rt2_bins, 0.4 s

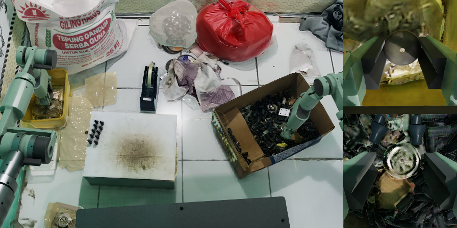R 502 -412 33, 2 3 -100, 90 -43 0, 44. L 677 449 59, 11 6 -99, 99 -4 11, 31. Camera 13 37 1355, 40 -2 -92, -6 -100 0

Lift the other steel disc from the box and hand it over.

0 127 128 128 128 130 128 139 128 128 128 129 129 127 100
